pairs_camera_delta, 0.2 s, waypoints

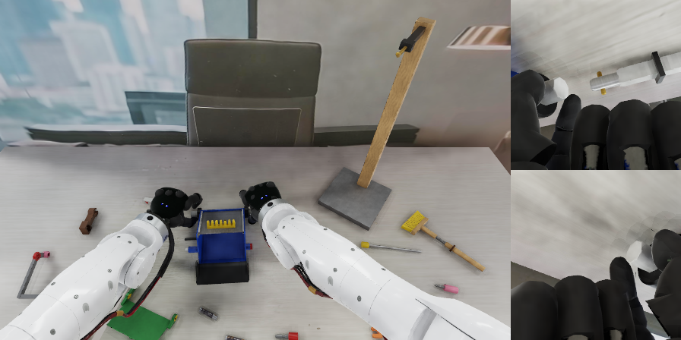R -10 107 827, -35 52 78, 2 83 -55, 24, tips -17 -130 192, -9 -162 192, -19 -117 104, -8 -115 99, 5 -116 88. L -161 113 822, 48 39 78, -12 -86 50, 24, tips -18 140 199, -13 166 192, -13 122 113, 1 121 103, 13 122 90. Camera 695, 0 -69 -73

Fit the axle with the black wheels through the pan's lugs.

R: position x=+3 y=-1 z=+1 rotation rx=+0.1 ry=+0.3 rz=+0.4 grip=+4 thumb thumb_x=+0 thumb_y=+0 thumb_z=+0 index index_x=+0 index_y=+0 index_z=+0 ring ring_x=+0 ring_y=+0 ring_z=+0 | L: grip=+4 thumb thumb_x=+0 thumb_y=+0 thumb_z=+0 index index_x=+0 index_y=+0 index_z=+0
